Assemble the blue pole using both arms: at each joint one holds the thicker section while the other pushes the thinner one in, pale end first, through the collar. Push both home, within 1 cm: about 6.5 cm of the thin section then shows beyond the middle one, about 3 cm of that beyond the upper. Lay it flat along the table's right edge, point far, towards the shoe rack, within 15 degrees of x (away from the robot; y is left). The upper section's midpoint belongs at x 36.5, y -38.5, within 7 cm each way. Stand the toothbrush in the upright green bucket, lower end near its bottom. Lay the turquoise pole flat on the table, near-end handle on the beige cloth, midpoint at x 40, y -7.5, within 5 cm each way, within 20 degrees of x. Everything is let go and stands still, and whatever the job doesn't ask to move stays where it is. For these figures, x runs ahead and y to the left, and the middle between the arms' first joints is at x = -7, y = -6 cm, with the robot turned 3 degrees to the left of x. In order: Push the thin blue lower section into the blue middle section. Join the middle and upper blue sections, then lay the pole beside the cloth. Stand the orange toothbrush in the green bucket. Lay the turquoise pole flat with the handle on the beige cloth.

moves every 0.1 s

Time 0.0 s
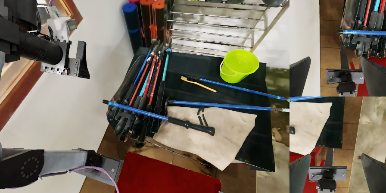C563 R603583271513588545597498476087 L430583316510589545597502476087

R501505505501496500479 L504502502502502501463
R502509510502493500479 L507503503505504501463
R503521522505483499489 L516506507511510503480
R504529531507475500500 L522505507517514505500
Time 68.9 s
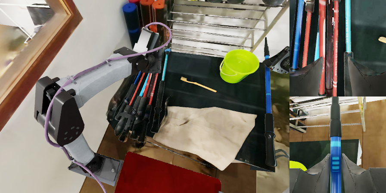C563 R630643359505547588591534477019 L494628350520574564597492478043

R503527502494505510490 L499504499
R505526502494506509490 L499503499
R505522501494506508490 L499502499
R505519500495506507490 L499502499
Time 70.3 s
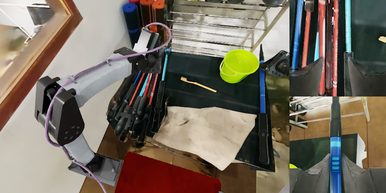C563 R630651360503554584587541471019 L494629350520575564597492478043

R503501499
hold
hold
hold
hold
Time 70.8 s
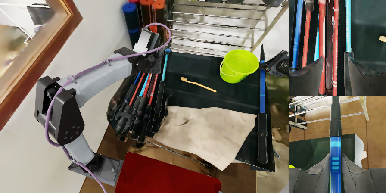C563 R630651360504554584586541470019 L494629350520575563597492478043

hold
hold
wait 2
R499500500500499499524
R499500500500499499524
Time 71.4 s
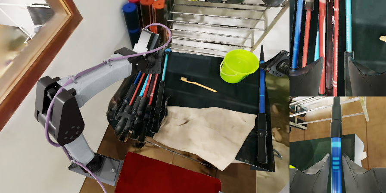C563 R631651360504553584586541470031 L494629350520575563597492478043

R499501500500499499520
R499505497
R498504497
R499504497
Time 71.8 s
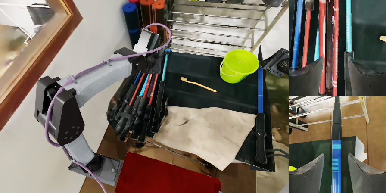C563 R631650361504553585586541470041 L494629350520575563597492478043

R499502496
R500499495
R502492492
R504485488
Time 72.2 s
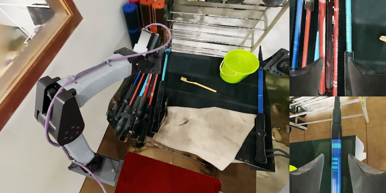C563 R631650360504553584587540470041 L494629350520575563597492478043

R502475480497498499500
R500466474497495497500
R489457465495487491508
R478450459493480487508
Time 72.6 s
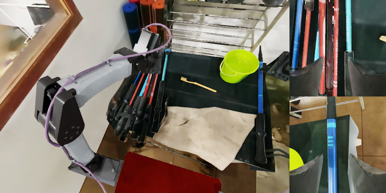C563 R629647348501565576588535469047 L494629350520575563597492478043

R463447451491471482505
R455447447489465479500
R447453447488461477500
R443459451489459477500
